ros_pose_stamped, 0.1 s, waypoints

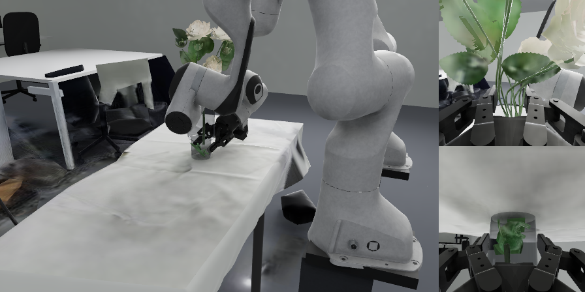R 512 -161 38, 37 79 -49, -91 42 0, 66. L 511 -143 262, 26 -96 11, -97 -26 0, 34. Camera -31 1012 526, 36 -87 -35, -92 -38 1
right_pose: {position: {x: 0.5118, y: -0.1614, z: 0.0377}, orientation: {x: -0.465, y: 0.726, z: 0.271, w: 0.428}}
right_gripper: {position: 0.0657}
left_pose: {position: {x: 0.5111, y: -0.1426, z: 0.2621}, orientation: {x: 0.531, y: -0.407, z: 0.590, w: 0.453}}
left_gripper: {position: 0.0337}

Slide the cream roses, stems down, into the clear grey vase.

right_pose: {position: {x: 0.5119, y: -0.1615, z: 0.0378}, orientation: {x: -0.468, y: 0.728, z: 0.273, w: 0.421}}
right_gripper: {position: 0.0255}
left_pose: {position: {x: 0.5106, y: -0.1409, z: 0.2555}, orientation: {x: 0.531, y: -0.409, z: 0.588, w: 0.453}}
left_gripper: {position: 0.0000}
